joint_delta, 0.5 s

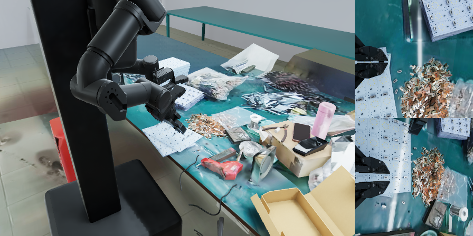R joints 48 -21 16 -132 -10 40 -12, 192 -152 76, 55 17 -82, 30 -95 1, 17. L joints 7 14 -41 -107 77 39 81, 231 23 54, 21 3 -98, 15 -99 0, 6. Camera -310 -1006 751, 41 75 -52, 88 -48 0

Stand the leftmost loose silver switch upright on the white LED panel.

R500500500500500500500499 L531511454501466433485496
